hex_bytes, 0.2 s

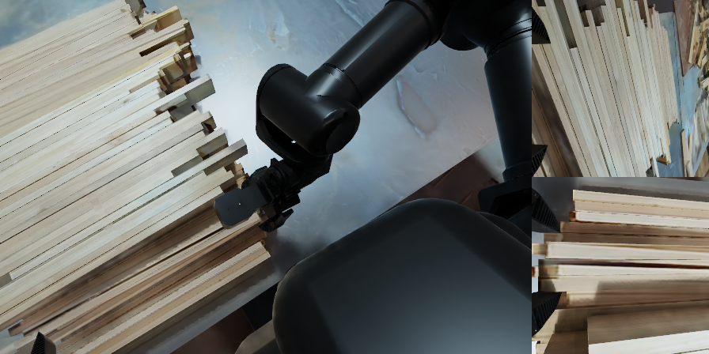R -20 671 82, -29 94 -17, -51 0 86, 61. L -376 516 -118, -11 57 81, 99 -2 14, 94. Camera 787, 0 97 22, 100 0 0

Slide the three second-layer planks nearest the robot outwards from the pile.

7FB7F981E800800800617800800800800800800000
